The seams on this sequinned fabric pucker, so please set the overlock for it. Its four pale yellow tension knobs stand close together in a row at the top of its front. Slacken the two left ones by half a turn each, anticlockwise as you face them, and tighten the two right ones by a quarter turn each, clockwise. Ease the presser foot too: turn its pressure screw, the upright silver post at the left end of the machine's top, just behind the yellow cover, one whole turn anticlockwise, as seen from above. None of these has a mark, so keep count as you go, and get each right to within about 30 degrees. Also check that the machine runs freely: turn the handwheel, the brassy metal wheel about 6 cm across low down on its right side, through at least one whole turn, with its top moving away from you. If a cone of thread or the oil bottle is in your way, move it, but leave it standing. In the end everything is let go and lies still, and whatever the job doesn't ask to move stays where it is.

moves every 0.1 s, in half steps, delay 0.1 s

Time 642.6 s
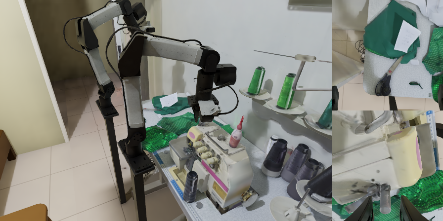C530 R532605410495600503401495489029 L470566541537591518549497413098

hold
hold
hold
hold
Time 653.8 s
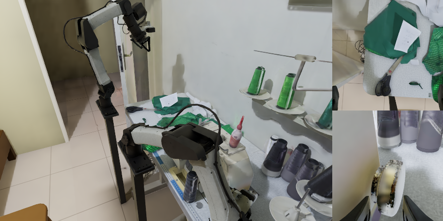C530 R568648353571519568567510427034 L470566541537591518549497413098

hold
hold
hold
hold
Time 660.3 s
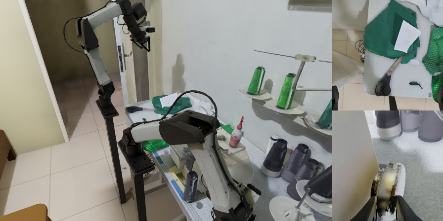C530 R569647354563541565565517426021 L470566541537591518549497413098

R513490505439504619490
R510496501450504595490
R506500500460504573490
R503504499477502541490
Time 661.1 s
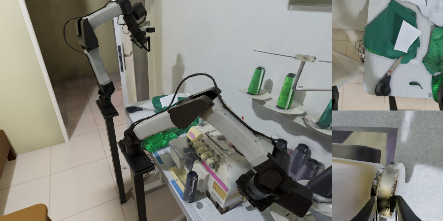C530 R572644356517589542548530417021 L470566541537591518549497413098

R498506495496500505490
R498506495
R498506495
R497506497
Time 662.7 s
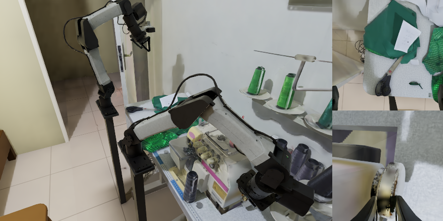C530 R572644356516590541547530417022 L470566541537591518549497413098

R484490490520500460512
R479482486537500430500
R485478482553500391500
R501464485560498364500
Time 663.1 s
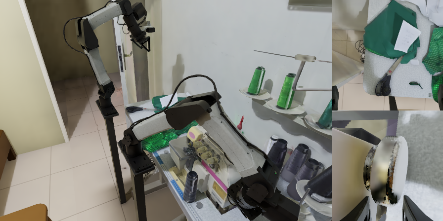C530 R565651353524584548548533419034 L470566541537591518549497413098

R531462502557496355500
R548472515552498357500
R553474529539498389500
R557458526526504420500
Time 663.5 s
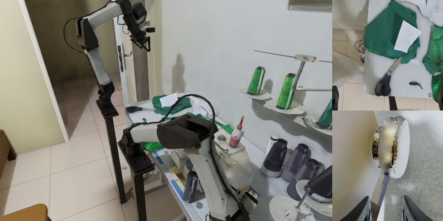C530 R562655351560545567564523427034 L470566541537591518549497413098

R544434513516506448500
R535436508514506465500
R526446505513506475500
R520454503513506481500
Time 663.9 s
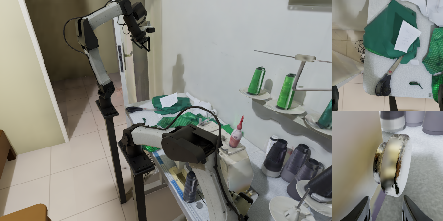C530 R566654353567528569569511428034 L470566541537591518549497413098

R518458502512506485500
R518460502512506485500
R516464502511506487500
R513470498508504490500
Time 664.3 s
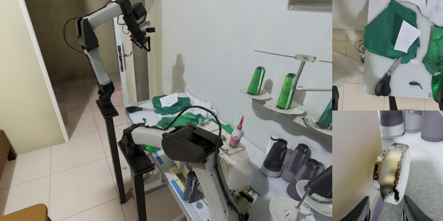C530 R567652354569523569568511428034 L470566541537591518549497413098

R510476497505504491500
R508482496502502494500
R505488498
R503492497
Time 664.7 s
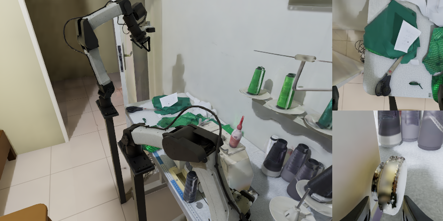C530 R568649354571519568567512427034 L470566541537591518549497413098

R501496498
R501496496
R501496496
R501496498
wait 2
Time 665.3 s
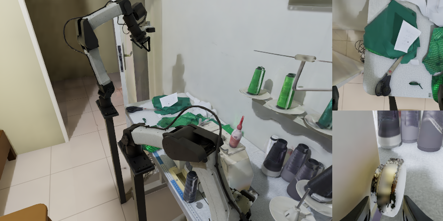C530 R568649354571519568567511427034 L470566541537591518549497413098

hold
R498500499499500502473
R498500499499500502473
R500496500487500525486
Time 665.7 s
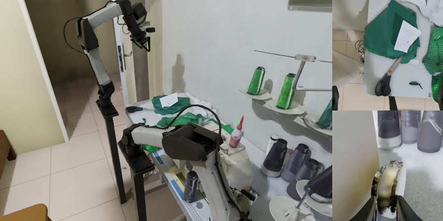C530 R568648354571519568568511427022 L470566541537591518549497413098

R502492501475500546486
R508486503459500581486
R511484504450502607490
R515486505447506615490
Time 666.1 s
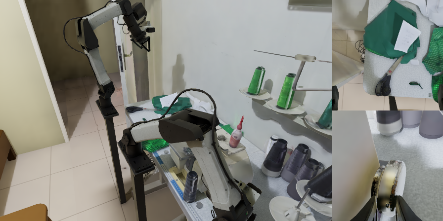C530 R569646354558551563564518426021 L470566541537591518549497413098

R517488506447506615490
R513494505458508591490
R510498501465508568490
R506504500484508539490
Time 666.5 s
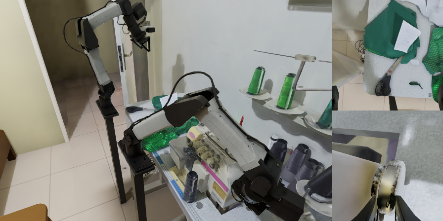C530 R571644355524586545553527420020 L470566541537591518549497413098

R503508499495506520490
R500510500501506509491
R494524506503504510500
R494524506503502510500
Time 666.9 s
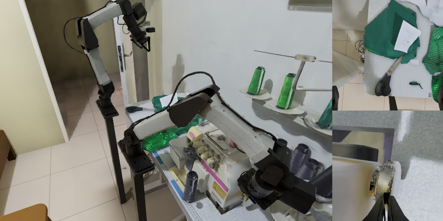C530 R573642354518590540549527417007 L470566541537591518549497413098

R494524504504502508500
R500500500500500500500
R500500500
hold
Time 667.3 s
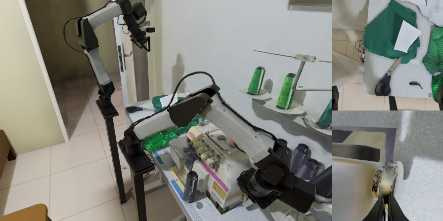C530 R573642355517590540548528417007 L470566541537591518549497413098

hold
R491500495507500492528
R481498489513500486528
R476502483526500456515
R475498474537500426500
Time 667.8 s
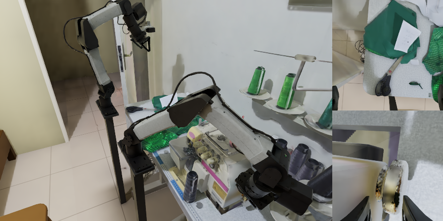C530 R571644356518588544549531418033 L470566541537591518549497413098

R481500476546500398500
R494496481551498378500
R518496496547498372500
R530510506544498374500
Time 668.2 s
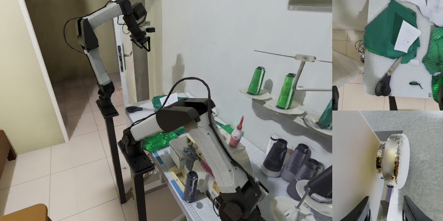C530 R563647351550562560557529423033 L470566541537591518549497413098

R533510520533498406500
R536494517519502433500
R530468504509506456500
R523464502505504472500
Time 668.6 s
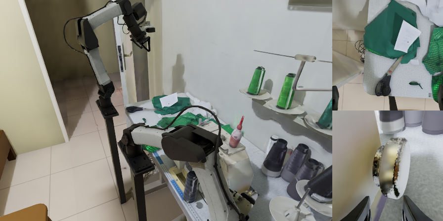C530 R567652354568525569568515428033 L470566541537591518549497413098

R513476498504504482500
R508482496502504488500
R503488497503504492500
R503490497502502494500
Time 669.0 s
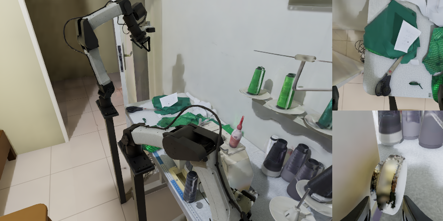C530 R568650354570521569568512428033 L470566541537591518549497413098

R501492498
R501494498
R501496498
hold
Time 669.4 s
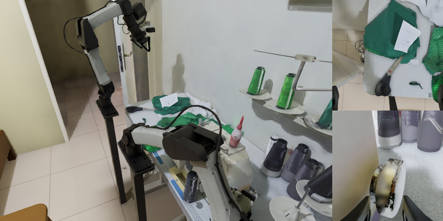C530 R568649354570519568568511427033 L470566541537591518549497413098

hold
hold
R501500498500500500474
R501500498500500500474
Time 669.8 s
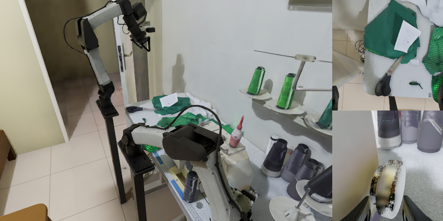C530 R568649354570519569568512427028 L470566541537591518549497413098

R501500498499502497485
R501500498499502497485
R501500498499500497485
R501496496490500516490
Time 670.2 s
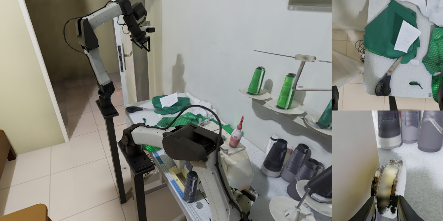C530 R568649354570519569568512427023 L470566541537591518549497413098

R501492496482500534490
R505488498469500559490
R507486498459500581490
R511484500452500594490
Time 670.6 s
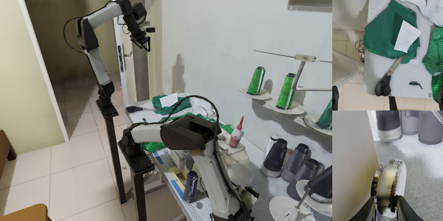C530 R568648354566534567566516427023 L470566541537591518549497413098

R513486500449502597490
R513488500451502593490
R513490500452504589490
R513494500458504572490
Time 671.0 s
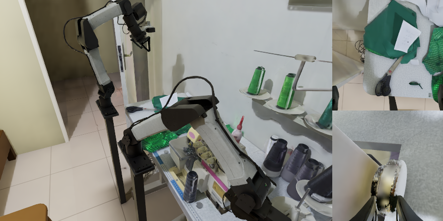C530 R570645355535577554555530422022 L470566541537591518549497413098

R509498499466504556490
R507502498478502533490
R504504495488502517490
R504504495493500508490
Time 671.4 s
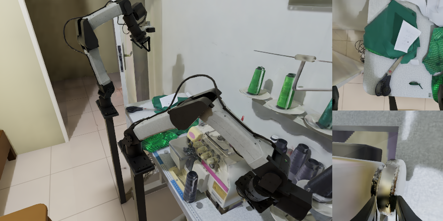C530 R572645355517588544547532418021 L470566541537591518549497413098

R504504495494500504490
R504504495495500502490
R503506497495500502490
R504506495495500502490
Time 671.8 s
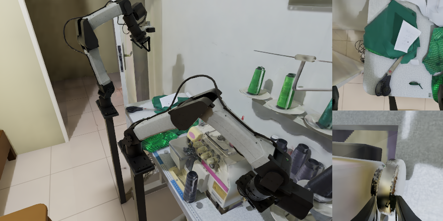C530 R572644355516589543547532418021 L470566541537591518549497413098

R502506494
R501506496
R501506496
R501506496
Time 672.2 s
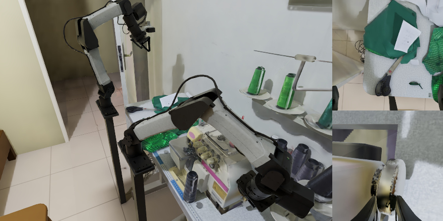C530 R572644355515589542546532417021 L470566541537591518549497413098

R502506494
R501506496
R498498493500498494515
R495492490502498488515
R484488484516500459512
R466484488536498434500
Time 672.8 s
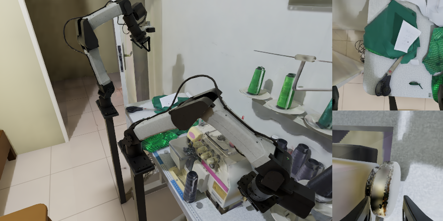C530 R573645355518589542548530417034 L470566541537591518549497413098

R465488479550500401500
R480482474557500374500
R507480492555500367500
R523488514553498368500
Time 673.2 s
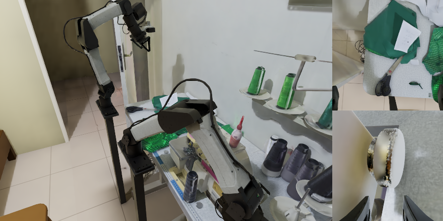C530 R564649349549565558556527422034 L470566541537591518549497413098

R528492535543496403500
R532476535530500432500
R528448518519506458500
R523440506512506472500
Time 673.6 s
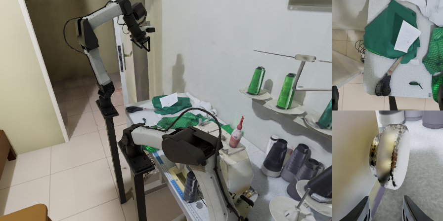C530 R566655353567529569568514428034 L470566541537591518549497413098

R512452502512506485500
R507458498510506491500
R504462499509506493500
R504464499509504493500
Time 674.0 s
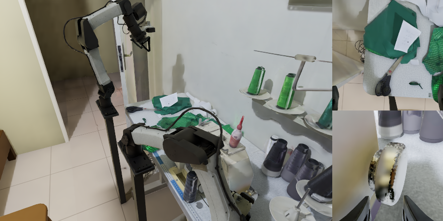C530 R568653354569523569568510428034 L470566541537591518549497413098

R502466501508504494500
R502470501507502498500
R500478500
R500486500
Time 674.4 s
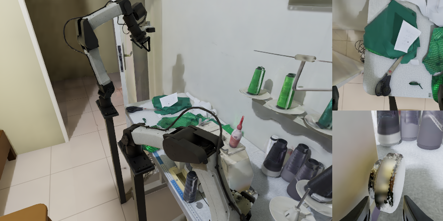C530 R568650354571519568568511427034 L470566541537591518549497413098

R498496499
hold
R498504499
R501504498
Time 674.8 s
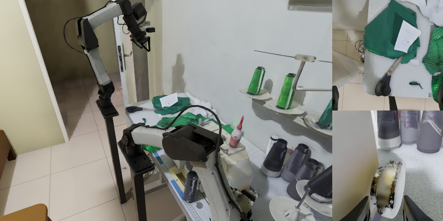C530 R568648354571518568567512427034 L470566541537591518549497413098

R501504498
R501504498
R501504498
R501504498
R500504500
R498506499
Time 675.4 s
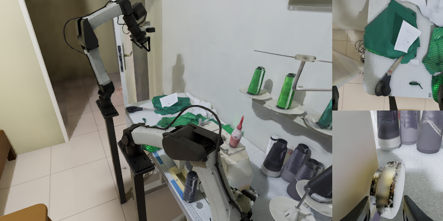C530 R568648354571518568568511427034 L470566541537591518549497413098

R498506499
R498506499498500499473
R498506499499500502473
R501504498498500499486
R501504498497500497486
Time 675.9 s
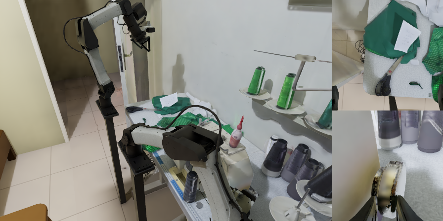C530 R568648354570519569567513427022 L470566541537591518549497413098

R501504498497500497486
R502502501488500515490
R502498501481500531490
R504494501467500558490
R508492503460500579490
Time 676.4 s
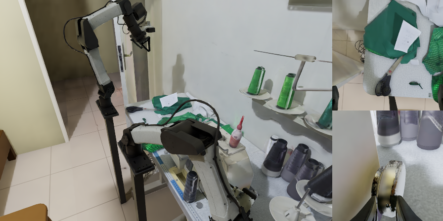C530 R568648354569527567566513426021 L470566541537591518549497413098

R511492504455500592490
R513492507454502596490
R513494507455502592490
R512498508456502589490
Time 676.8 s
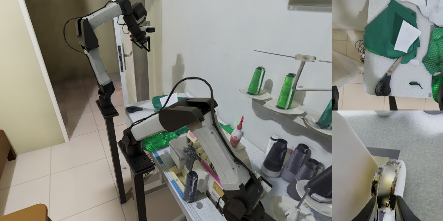C530 R570645354547566558559526423020 L470566541537591518549497413098

R508502507462502572490
R504504506470502555490
R497516509485502537500
R475532512497504533500
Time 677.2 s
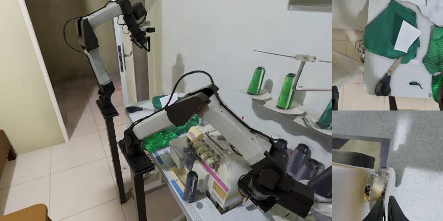C530 R576641354526588541552523418006 L470566541537591518549497413098

R500500500500500500500
R500500500500500500500
hold
R497498503
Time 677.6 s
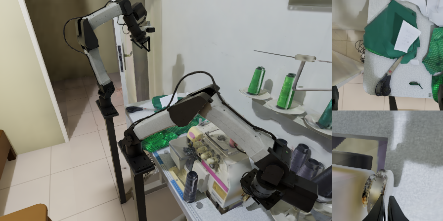C530 R576642354523589538551522417006 L470566541537591518549497413098

R494498504
R494498504
R469498504515500499528
R444496504527500497528
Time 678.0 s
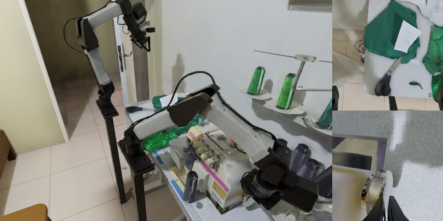C530 R576642354524589538551522417018 L470566541537591518549497413098

R436502501538500469516
R446498498545498439500
R470496496549498409500
R498496493548498386500
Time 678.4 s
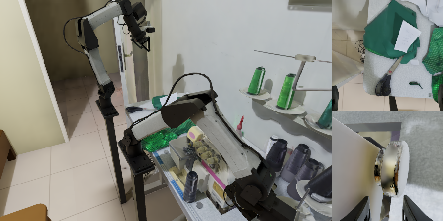C530 R565646353534578553551532420034 L470566541537591518549497413098

R517502506546496380500
R524520523548496386500
R525522536540496416500
R530504536527500442500
